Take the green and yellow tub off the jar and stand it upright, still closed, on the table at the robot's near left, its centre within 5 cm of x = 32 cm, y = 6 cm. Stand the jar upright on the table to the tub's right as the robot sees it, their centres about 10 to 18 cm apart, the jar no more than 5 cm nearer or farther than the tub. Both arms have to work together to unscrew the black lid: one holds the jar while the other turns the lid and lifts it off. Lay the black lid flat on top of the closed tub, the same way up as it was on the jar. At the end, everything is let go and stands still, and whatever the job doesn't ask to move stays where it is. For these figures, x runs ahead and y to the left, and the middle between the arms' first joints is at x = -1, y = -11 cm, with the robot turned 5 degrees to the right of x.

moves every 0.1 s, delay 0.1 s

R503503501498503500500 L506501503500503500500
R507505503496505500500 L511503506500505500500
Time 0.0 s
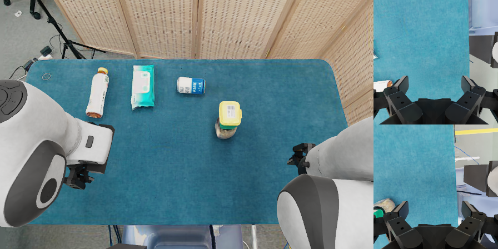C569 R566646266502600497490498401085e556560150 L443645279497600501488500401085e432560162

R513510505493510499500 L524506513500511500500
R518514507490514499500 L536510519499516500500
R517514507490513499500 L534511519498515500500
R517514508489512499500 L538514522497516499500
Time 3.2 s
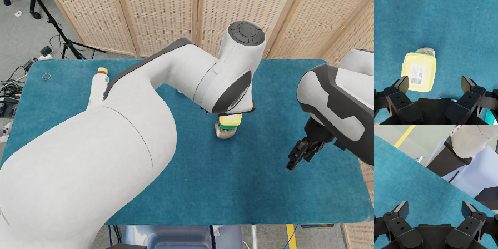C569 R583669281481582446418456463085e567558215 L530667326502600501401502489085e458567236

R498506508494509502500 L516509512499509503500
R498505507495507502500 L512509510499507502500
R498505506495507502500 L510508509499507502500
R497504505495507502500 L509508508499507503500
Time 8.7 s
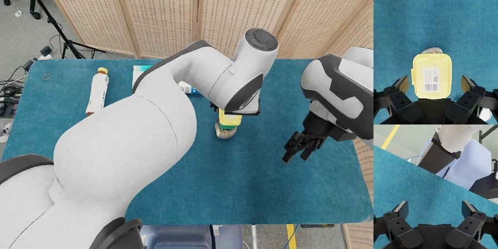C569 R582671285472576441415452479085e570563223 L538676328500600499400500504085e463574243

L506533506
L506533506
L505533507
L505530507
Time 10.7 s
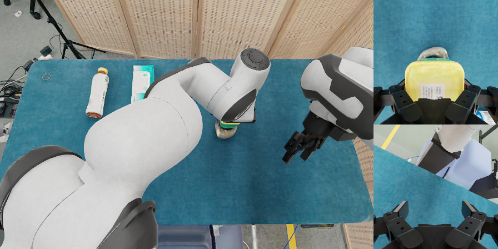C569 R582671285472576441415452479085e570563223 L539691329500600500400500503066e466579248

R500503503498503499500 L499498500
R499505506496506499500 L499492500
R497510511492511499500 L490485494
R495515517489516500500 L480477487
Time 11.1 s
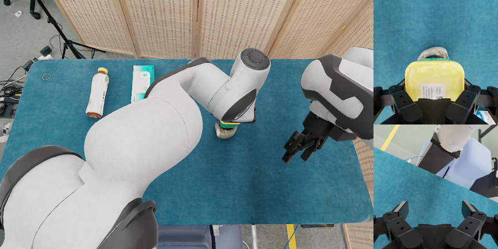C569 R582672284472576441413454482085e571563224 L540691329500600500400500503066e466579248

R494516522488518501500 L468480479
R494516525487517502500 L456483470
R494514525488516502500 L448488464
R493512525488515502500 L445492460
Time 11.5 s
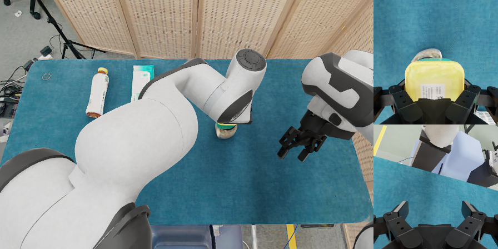C569 R581676287464571439411455501085e573567230 L535690327499600501400499502066e464576246

R492510525489515502500 L445494458
R492509525489515502500 L446494457
R491509525490515503500 L446495455
R491509525490515503500 L447497454498500498490
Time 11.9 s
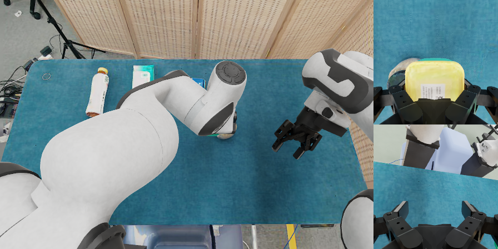C569 R579680292456565438411457518085e575574238 L522691320498600502400498502066e458569240

R491510525490515503500 L449497455
R491510525489515502500 L450496456498500497490
R490510525489515502500 L450495457
R490510526489514502500 L450495458
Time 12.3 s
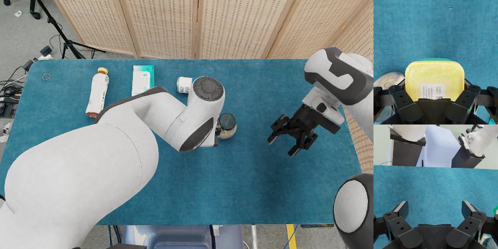C569 R577684297447560440415460535085e578579243 L509695311498600501400498502066e453564234

R490511526490514502500 L449495458
R489511527490514503500 L449495458
R489511527490514503500 L449496458
R489511527490514503500 L449496458500499498490
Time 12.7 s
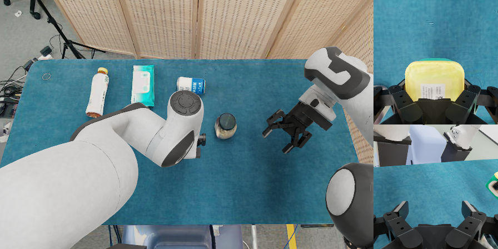C569 R574688302439555443421465550085e580585247 L497697303498600500400498502066e449560227

R489511527490514502500 L449497458
R489511527490514502500 L450497459
R489511527490514502500 L449497459
R488511528490514503500 L449497459
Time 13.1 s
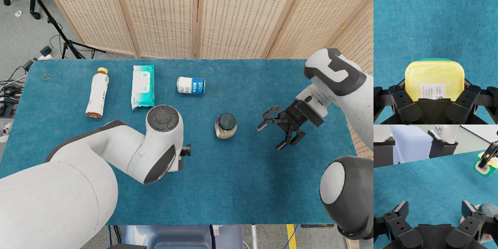C569 R571692308432551447429471564085e581591251 L485699295498600500400498501066e446557221

R488511528490514503500 L449498460
R488512528490514503500 L449498460
R488513528490514503500 L450499460
R487513528490514503500 L450499460
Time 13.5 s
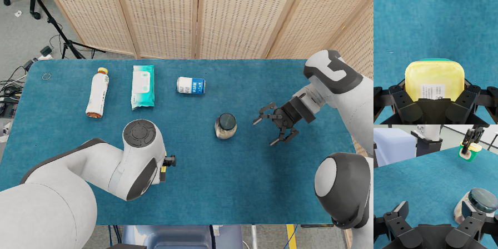C569 R567696314425547453439478576085e583597254 L473701287498600499400498502066e443555215

R486515531490515502500 L452505461
R486516532490515502500 L456509464501498498490
R487515531491514502500e495528514 L461511467
R487515530492513502500e493527513 L471515473
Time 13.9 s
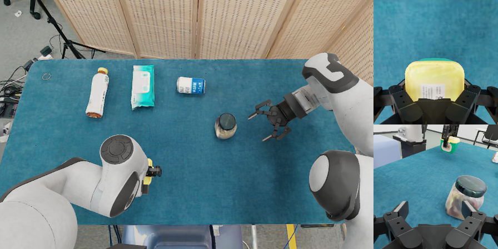C569 R564700320418542461452487587085e583602256 L461705279499600499400499501066e440554211

R488515527493511501500 L479515479
R487513524494509500500 L485516484
R488511522495507500500 L487517487
R490508520496506501500 L488516489
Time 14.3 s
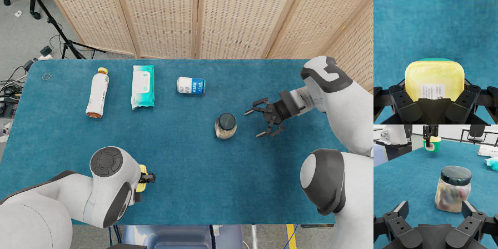C569 R561704326414539468463494593085e582607259 L457709275499600501400499500066e440554212

R492507518497505501500e488518509 L488515490
R492507517497505501500e486518510 L489512491
R492507515497504501500 L489510492
R490507513497503501500 L490509493
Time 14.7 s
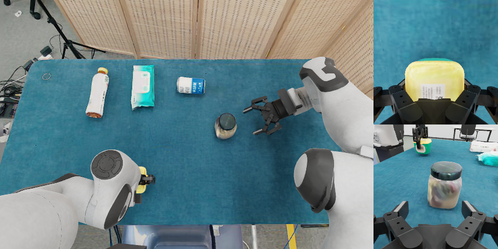C569 R560706330412539472469498595085e580609260 L456713274500600501400500499066e440555217

R490505513497503502500 L490508494
R493503510498501502500 L490506494
R494502507 L490504494
R494501506 L490502495
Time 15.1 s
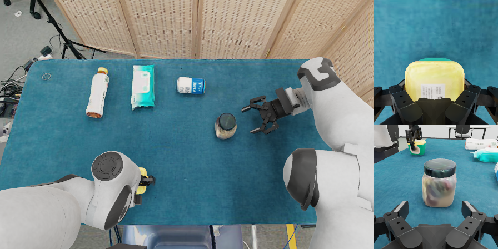C569 R559708331411539475473501596085e576611261 L456714274500600500400500500066e441556220

R494499506 L490501495
R495499506 L491500495
R496499506 L494500495
R496501505 L497500495
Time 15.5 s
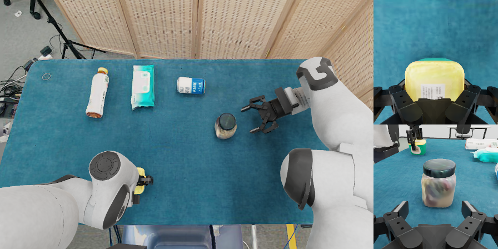C569 R558707332411538474472500596085e575612262 L454715274500600500400500499066e440556220

R497502504 L500499496
R498502502 L502499498
L502498499
L502498499
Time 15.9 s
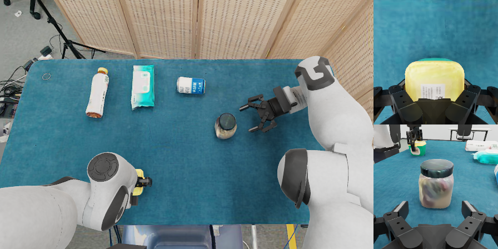C569 R557708333411537473471500596085e575614263 L453715273500600500400500500066e440556220

R501498500 L501498499
R501497500
R500498500
R500498499
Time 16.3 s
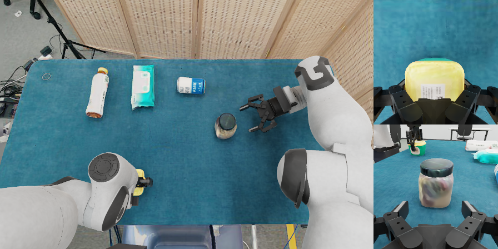C569 R557708333411537473471500596085e575615263 L454715272500600500400500500066e440556220

R500498499
R500498499
R500498499
R500498499
R500498499
R500498499
R500498499
hold
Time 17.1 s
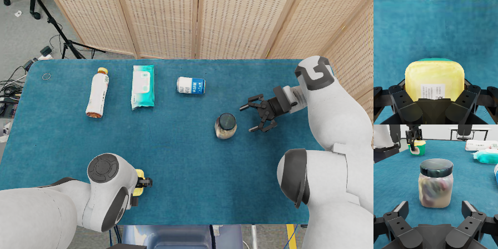C569 R557708333411537473471500596085e575615263 L453715272500600500400500500066e440556219

hold
hold
hold
hold
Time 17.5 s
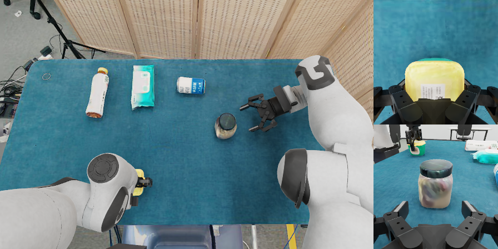C569 R557708333411537473471500596085e575614263 L453715272500600500400500500066e440556219

hold
hold
hold
hold
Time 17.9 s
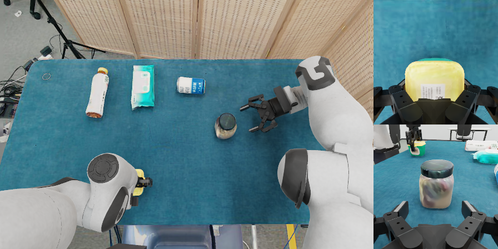C569 R557708333411537474472501596085e575614263 L454715272500600500400500500066e440556219

hold
R495503499500502500500 L500501500500500500519
R491506497500504500500 L500501500500500500519
R482510494500506500500 L500501500500500500519
R474514492501508500500 L500501500500500500514
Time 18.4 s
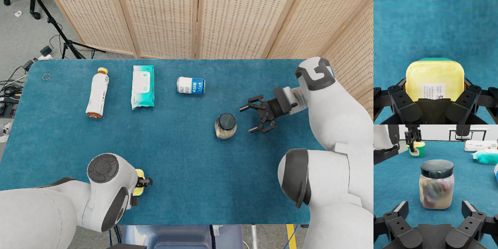C569 R557708332410536475473501596085e575613263 L454715272500600500400500500077e440556219

R470512491501506499500e473482499
R469510491502504499500e471485499
R471507493504501498500 L500496500
R475507495505500498500 L500491500
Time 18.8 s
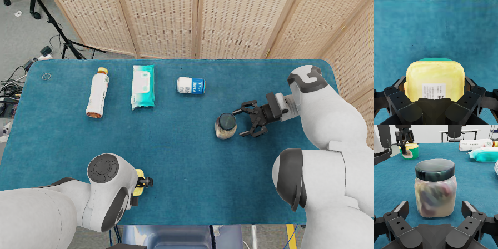C569 R548711330408535480480505598085e570609262 L454715272500600500400500500085e440556219

R478506496506499498500 L500478500
R480507496506499499500 L500465500
R483507496506499499500 L500454501
R486506497506499499500e481497500 L500451501
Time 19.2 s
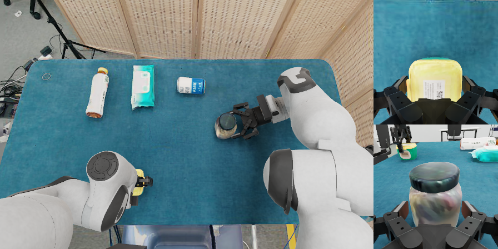C569 R541712328409535480481506598085e565607262 L453711272499600499400499499085e439554213

R489506498506499499500e482499500 L501455500
R494505500506499499500 L503462497
R498504500506498499500 L504471495
R501503501507498499500 L505478495
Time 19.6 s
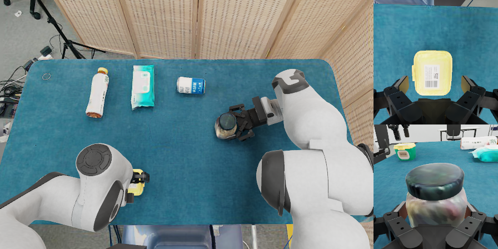C569 R537713327409536480481506598085e562606262 L452698274498600500400498498085e437552196

R502502502507498500500 L506482495499502498500
R502502502507498500500 L506486496499502498500
R501502501506498500500e488503501 L507488496499502497500
R500502501505498500500e487504501 L507488498500502497500
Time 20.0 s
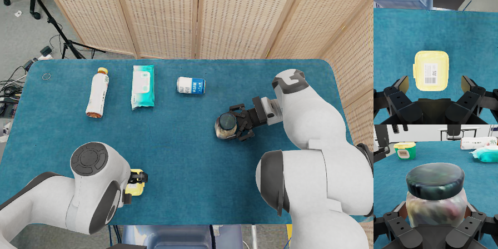C569 R538713328409536481481504598085e561606262 L452693273497600500400497498085e436553189

R499503499503498499500 L508487498500502497500
R498504499 L508487498500502497500
R499505499 L508489498500502497500
R501504500 L508491499500502497500
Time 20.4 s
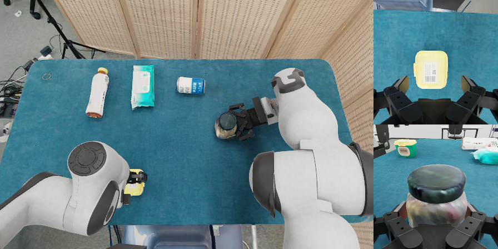C569 R537713327409538481480500598085e558606262 L452691273497600500400497498085e435553185

R502503501 L508494499499502497500
R502501501 L508496498499502497500
R501500502 L508497498499502497500
R500499503 L508497499499502497500
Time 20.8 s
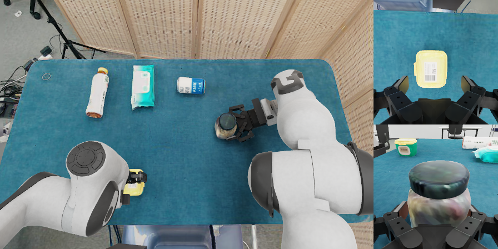C569 R537714327409538481480500598085e558607262 L452690273497600501400497498085e435553184

R500498503 L507497499499502497500
R500499503 L504497500
R500499502 L502497501
L500498502
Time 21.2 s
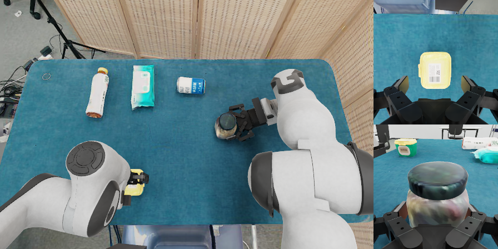C569 R537714327409537481480500598085e558607262 L454689272500600500400500500085e434553183

hold
hold
hold
hold
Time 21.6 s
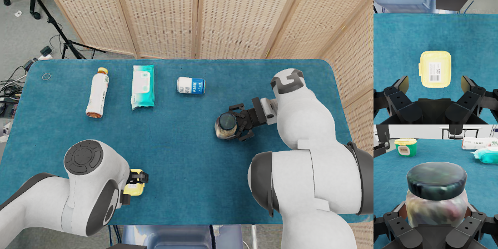C569 R537714328409538481479500598085e558607262 L454689272500600500400500500085e434553183

hold
hold
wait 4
R500500500500500500460
R500500500500500500460
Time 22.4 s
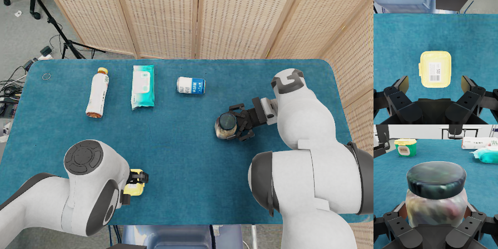C569 R537714328409537481480500598083e558607262 L454689272500600500400500500085e434553183

R500500500500500500460
R500500500500500500460
R500500500500500500460
R500500500500500500460
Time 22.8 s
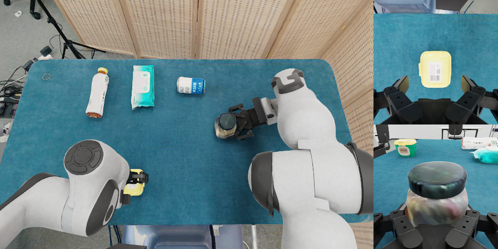C569 R537714328409537481480501598072e558607262 L454689272500600500400500500085e434553183

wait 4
R500495499
R500490499
R493481492500501500490
R486471485500502500490
R476471474500504500490 L502501501500499500500
R467473465500505500490 L505500501501497500500
R462477459501507500490 L507500502501496501500
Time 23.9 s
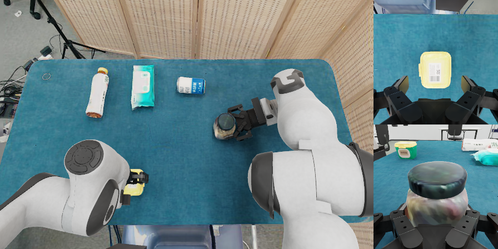C569 R535712326409537481481501598072e556604261 L454689272500600499400500500085e434553183

R459481455501508500490 L513500502501493501500
R459483454502509501490e472452469 L519500502501490501500
R461484455503509501490e475455469 L522500502501488501500
R463484455503509501490 L525501502501487500500
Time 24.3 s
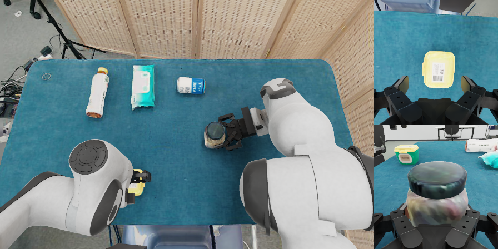C569 R524711315409538485485503599072e550594256 L456689272500600500400500493085e435553184

R465484456503509501490 L526501502501486500500
R467483457504509501490 L526501503501485500500
R467483457504509501490 L527501503501485500500
R466483456504508501490 L527501503501485500500
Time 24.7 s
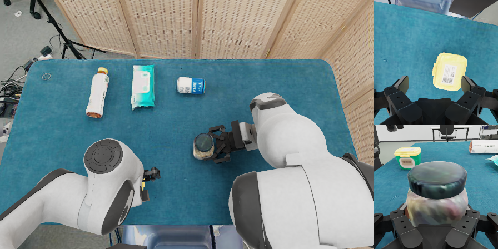C569 R514711305408538490491503600072e544587250 L463689273500600499402500480085e436553186

R466483456503508501490 L527501503501485500500
R465483456503508501490 L527501503501485500500
R465484456503508501490 L527501503501485500500
R466484456503508501490 L527501503501485500500
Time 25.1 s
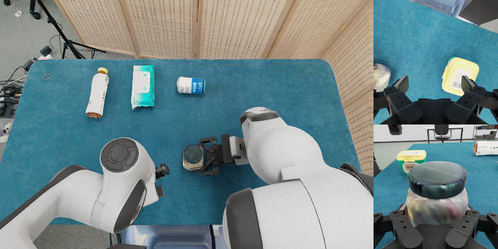C569 R504711294407538496497503600072e540581244 L471689273500600499406500466085e438553188

R467485456503508501490 L527501504501484500500
R469486457503508500490 L526501503501485500500
R473486460504507500490 L524501503501486500500
R479486467504506500490 L519501503501489500500
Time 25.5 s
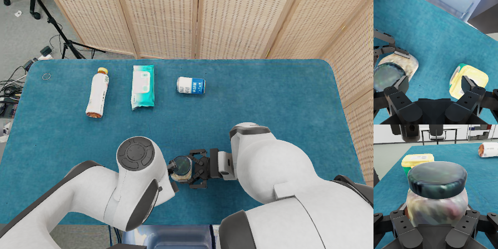C569 R493711284407537502503503600072e537577239 L478689273500600499412499453085e440553191

R485491473503505500490 L518500503501489500500
R491495479503504500490e504488487 L516500503502490500500
R494498483503504500490e503492492 L515500502502490500500
R495499486503504500490 L513500502502492500500
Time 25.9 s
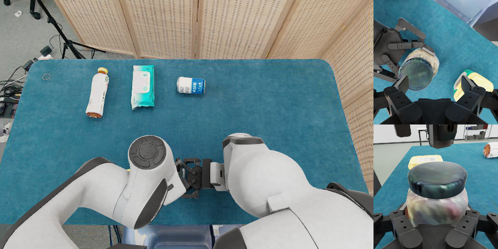C569 R488712278407538504506503600072e535575236 L483689274500600499417499445085e442553194

R497499488503503500490 L511500502502493500500
R499499489503503500490 L509500503502494500500
R501501491503503500490 L508500503502494500500
R502503492503502500490 L508500503502494500500
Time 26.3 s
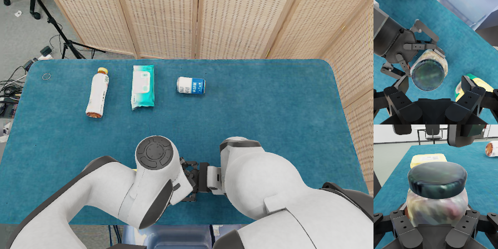C569 R486713276408538505507503600072e535575236 L486689273500600499420499440085e443553195

R503505493503502500490 L508500503502494500500
R503505494503502501490 L506500503502495500500
R502503495503502501490 L504500503502497500500
R502503495503502500490 L502500503
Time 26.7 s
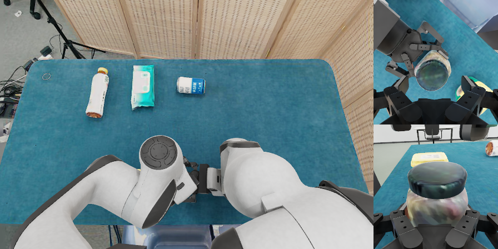C569 R486714275407537506508503600072e535576237 L488689273500600499422499437085e443553195

R502503495503502500490 L501500503
R502502495 L501499503
R503502494 L501499503
R503502494 L501499503
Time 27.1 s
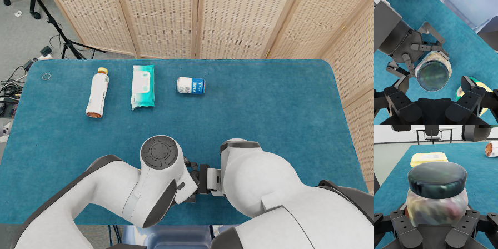C569 R485714275407537507508502600072e535576237 L488689274500600499423499437085e443553196

R503502494 L500500502
R503502494 L499500502
R503502494 L497500501
R503502494 L497500501
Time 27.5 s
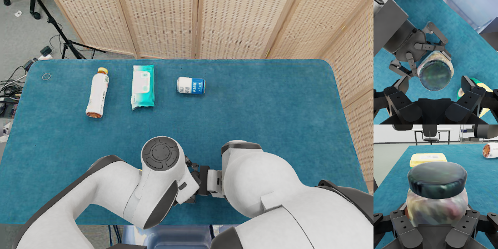C569 R485714275407536509510500600072e535576237 L489689274501600500423500436085e443553196

R503503494 L497501501
R502503495 L497500500
R502503495 L498500500
R502503496
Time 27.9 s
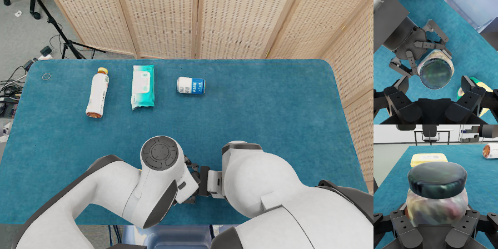C569 R486714275407536509510500600072e535576237 L489689274501600500424501435085e443553196

R502503496
R502503497
R502503497 L498500500
R502503497
R502503497
R502503497
